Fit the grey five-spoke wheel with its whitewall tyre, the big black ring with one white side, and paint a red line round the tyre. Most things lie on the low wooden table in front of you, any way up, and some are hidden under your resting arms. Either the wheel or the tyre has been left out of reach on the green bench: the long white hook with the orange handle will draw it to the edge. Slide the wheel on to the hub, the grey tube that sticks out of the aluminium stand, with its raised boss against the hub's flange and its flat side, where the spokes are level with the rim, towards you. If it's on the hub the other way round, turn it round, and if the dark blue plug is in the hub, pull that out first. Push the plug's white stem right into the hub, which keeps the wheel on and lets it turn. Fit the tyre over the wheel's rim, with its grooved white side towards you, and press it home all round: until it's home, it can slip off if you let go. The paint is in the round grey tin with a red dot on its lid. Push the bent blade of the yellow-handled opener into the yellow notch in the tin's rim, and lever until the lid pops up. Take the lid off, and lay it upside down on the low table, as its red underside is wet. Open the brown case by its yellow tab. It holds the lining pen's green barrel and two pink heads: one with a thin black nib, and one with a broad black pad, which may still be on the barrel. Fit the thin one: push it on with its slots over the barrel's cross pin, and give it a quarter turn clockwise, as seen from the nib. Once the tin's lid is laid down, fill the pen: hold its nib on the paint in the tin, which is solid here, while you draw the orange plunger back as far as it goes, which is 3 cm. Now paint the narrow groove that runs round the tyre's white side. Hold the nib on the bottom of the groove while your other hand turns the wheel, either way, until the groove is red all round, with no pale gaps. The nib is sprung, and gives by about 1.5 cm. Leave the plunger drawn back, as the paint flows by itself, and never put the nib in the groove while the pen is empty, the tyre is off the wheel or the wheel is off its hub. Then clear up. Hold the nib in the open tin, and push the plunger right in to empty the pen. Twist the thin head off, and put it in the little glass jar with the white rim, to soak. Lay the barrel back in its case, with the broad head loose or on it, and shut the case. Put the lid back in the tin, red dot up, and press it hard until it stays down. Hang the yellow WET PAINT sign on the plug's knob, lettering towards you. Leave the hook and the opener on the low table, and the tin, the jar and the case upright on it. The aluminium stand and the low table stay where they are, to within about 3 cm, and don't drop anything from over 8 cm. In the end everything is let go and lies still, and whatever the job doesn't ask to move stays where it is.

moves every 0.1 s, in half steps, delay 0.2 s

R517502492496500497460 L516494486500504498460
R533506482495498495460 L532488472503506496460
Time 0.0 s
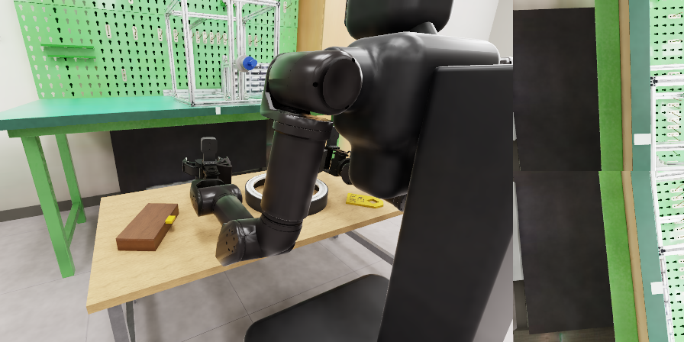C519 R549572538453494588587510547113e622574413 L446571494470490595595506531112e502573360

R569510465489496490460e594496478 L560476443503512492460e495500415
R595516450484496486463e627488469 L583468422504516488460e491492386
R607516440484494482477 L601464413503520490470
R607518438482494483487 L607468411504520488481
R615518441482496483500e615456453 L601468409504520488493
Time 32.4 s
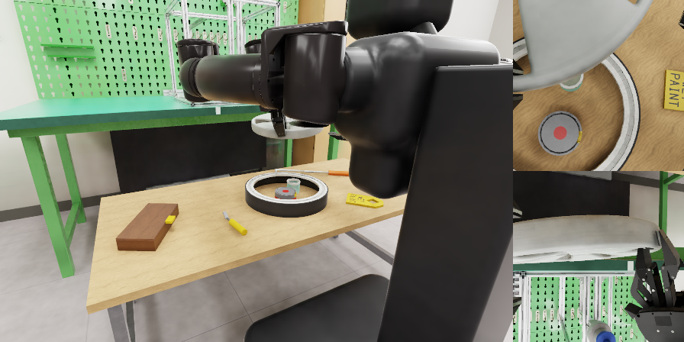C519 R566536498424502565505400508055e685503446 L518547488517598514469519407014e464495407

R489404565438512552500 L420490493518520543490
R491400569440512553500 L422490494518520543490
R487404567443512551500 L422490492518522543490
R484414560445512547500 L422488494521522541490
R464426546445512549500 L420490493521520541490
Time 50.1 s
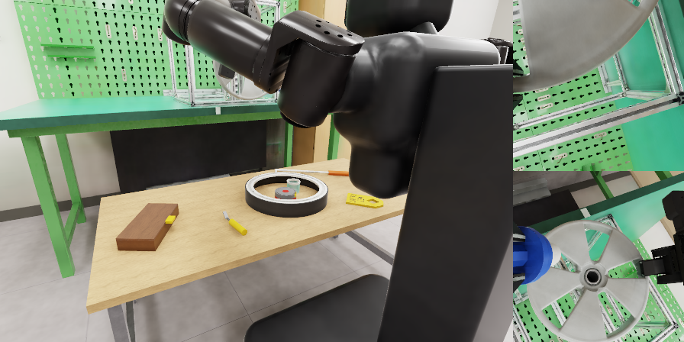C519 R552492499417509555521414546026e681495452 L459474527453518586414470459014e464467396

L494504501
L494504499
L494504499
L496504499
L496504499
L494504499
L494504499
L496504499
L496504499
L494504499
L494504499
L496504499
L496504499
L494504499
L494504499
L496504499
L496504499
L494504499
L494504499
L496504499
L496504499
L494504499
L494504499
L496504499500500500527
L496504499500500500527
L496506499498500500522
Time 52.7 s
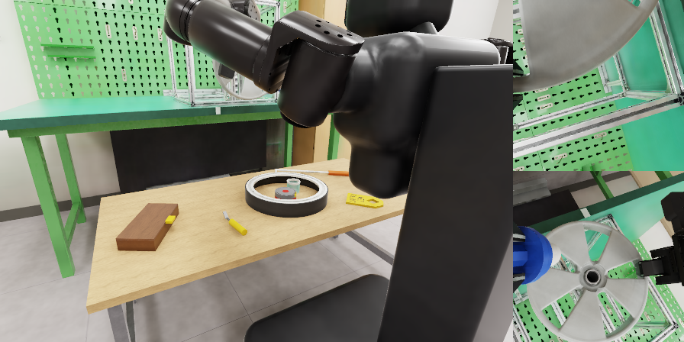C519 R552492499417509555521414546026e681495452 L459474527453517586414471459018e464467396

L498510500498500500507
L498510500
L498510500
L498510500
L498510500
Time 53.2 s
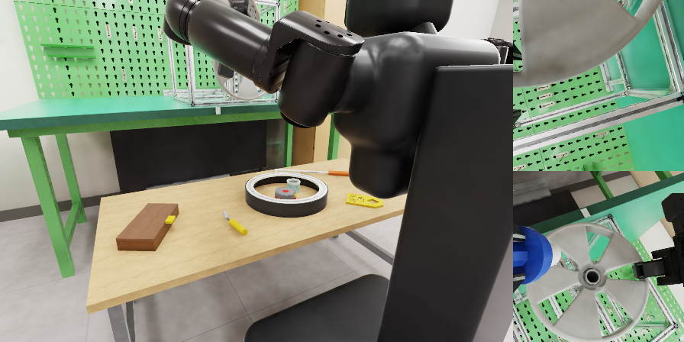C519 R552492499417509555521414546026e679495454 L458473527452517586414471458040e463467395

R488498502491504509490 L509510481
R475496507481508518490 L517510462
R450492513465512532490 L533518438494502497500
R435488519452516542490 L543526423493500495500
R427488520446516545490 L544566431480498487518
R426488522445518547490 L542604443468498480518
R426490522445518549490 L537622448463496477513
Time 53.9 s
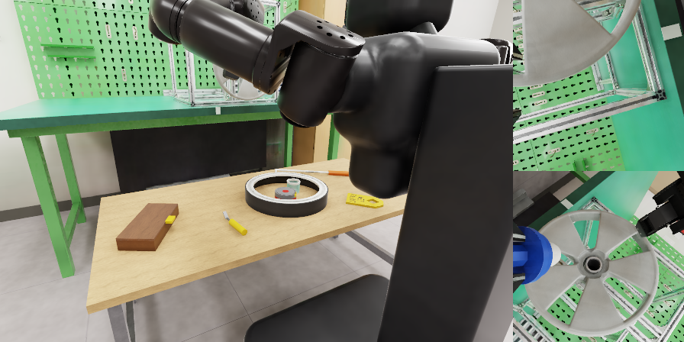C519 R540490502423505563551444566026e666498466 L465480512452526584413473458045e459469389

R425494520443518549490 L533628448463494475500e487534508
R424496522443518547490e392558540 L533626448463494475500e488540511
R424496522443518547490e387564531 L535630448463496473500
R424496522443518549490 L535630448463496475500
R425496520443518549490 L533630446461494475500
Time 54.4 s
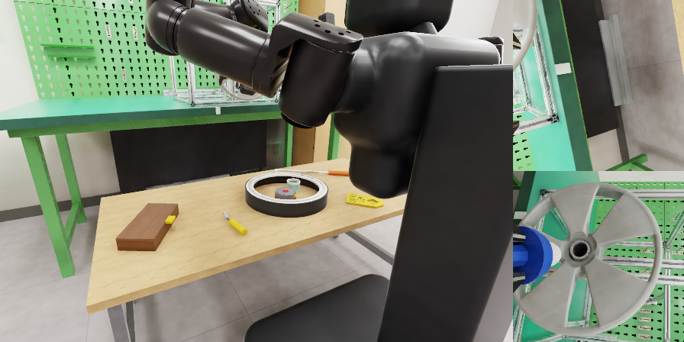C519 R522487508433507574574508567026e640507478 L474510499458561567410481461058e457474389

R425498520443518549490 L533632446461494475500
R427496520443518547490 L533630448461494475500
R435498530457514537490 L532632446461492475500
R445498537470510526490 L532632444461492475500e496560518
R464500544484506514490 L532632442461494475500e498566518
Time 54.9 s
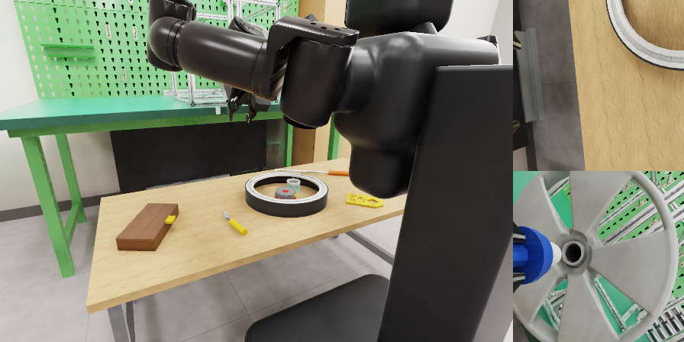C519 R503485513440517578567563538026e614518479 L484540486473587541409490461058e456483392

R476498541495502505490 L536632442461494473500
R491498525 L536628444461494473500
R497498508 L534628444461494473500
R496498497 L522600455470496480500
R496498497 L515574466480496487500
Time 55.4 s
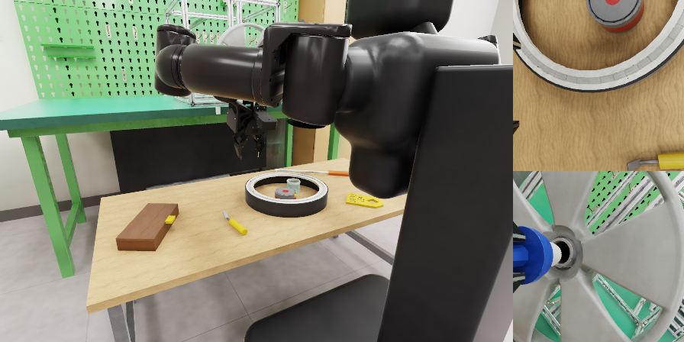C519 R499485521442518579564570531026e605519477 L492571472495599509410499457058e456495397

Re505488505 L508538483489498494500
Re505488505 L505518491
L503506496
L501504496
L501504496
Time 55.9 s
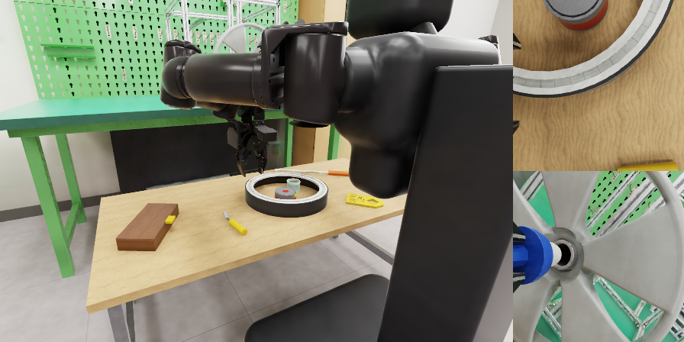C519 R498485521441518579564570532026e606518478 L494579469500600501410500456058e457500399

L501504496
L501504496
L503504494
L503504494
L501504494
L501504496
L503504496
L503504496
L501504494
L501504494
L501504496
L501504496
L501504496
L501504496
L501504496
L501504496
L501504496
L502502498
L500502498
hold
R497502504498498498490
R495502509
R499500510
R498498512498500500490
R494500511
R496498512
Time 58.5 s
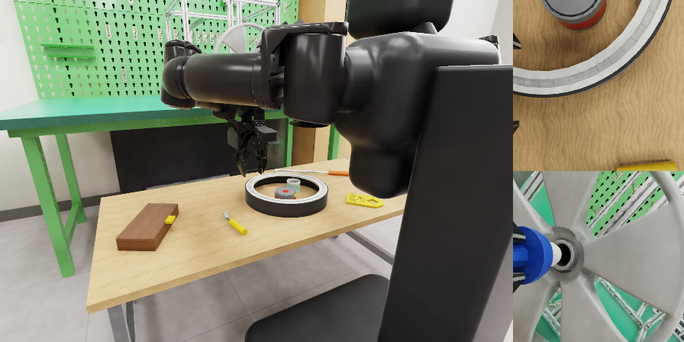C519 R497485522440520578564570532026e606516478 L494580468500600500410500456058e458500399

R495500509e501484504
R492500511e501482504
R496500514
R496500514
R494500513
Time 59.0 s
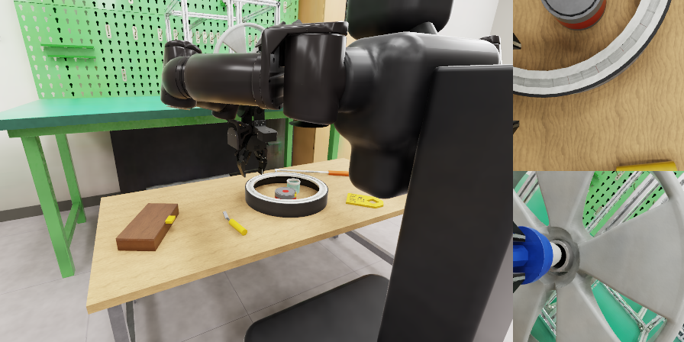C519 R496485525440520578564570532026e605514479 L494580468500600500410500456058e458500399

R494500511
R493500509
R492500511
R492500511
R494500511
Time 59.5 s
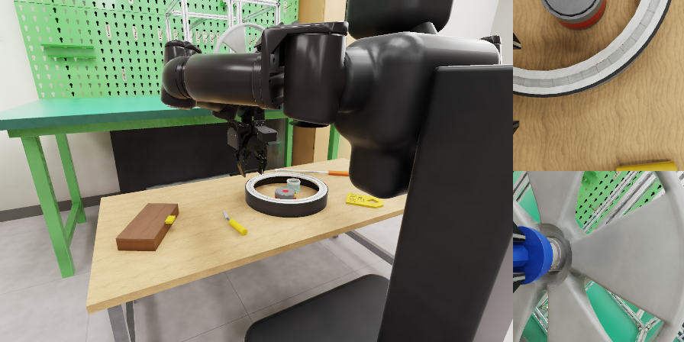C519 R494485528441520578564570531026e604513479 L494580468500600500410500456058e458500399

R492500511
R495500509
R494500511e500484502
R492500513e500484502
R494500511
